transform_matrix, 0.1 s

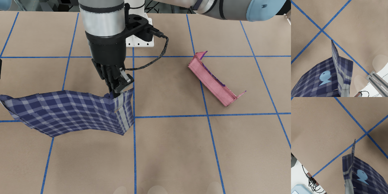R 654 -376 421, 29 -1 -96, -71 67 -22, 11. L 657 -58 420, 29 -1 -96, 72 66 21, 12. Camera 851 -5 809, -41 7 -91, 5 100 5
right matrix: -0.645 -0.708 0.289 0.654 -0.741 0.672 -0.008 -0.376 -0.188 -0.219 -0.957 0.421; gripper: 0.011
left matrix: -0.631 0.718 0.295 0.657 0.749 0.663 -0.011 -0.058 -0.203 0.213 -0.956 0.420; gripper: 0.012

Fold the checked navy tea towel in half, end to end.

right matrix: -0.645 -0.707 0.290 0.654 -0.741 0.672 -0.009 -0.376 -0.188 -0.220 -0.957 0.420; gripper: 0.000
left matrix: -0.631 0.718 0.295 0.655 0.749 0.663 -0.012 -0.058 -0.204 0.213 -0.955 0.419; gripper: 0.000
